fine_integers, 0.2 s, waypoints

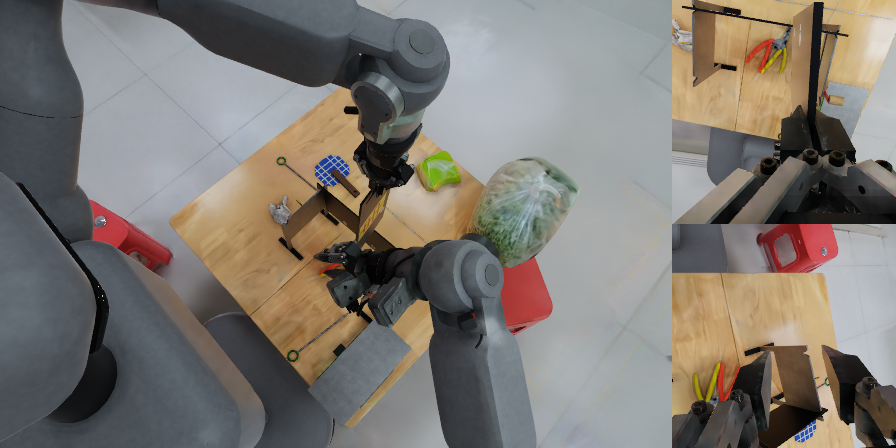R 302 -2 382, -26 62 -74, 7 78 63, 37. L 440 7 473, 0 0 -100, 21 -98 0, 4. Camera 171 -177 1111, 26 28 -93, 73 -68 0
30211,-176,38155,354,-27070,-9687,3681,44002,701,47277,-31206,-3359,-16,398

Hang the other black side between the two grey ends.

31148,-595,38621,1298,-28869,-8546,3624,44008,708,47276,-31205,-3356,-2,0
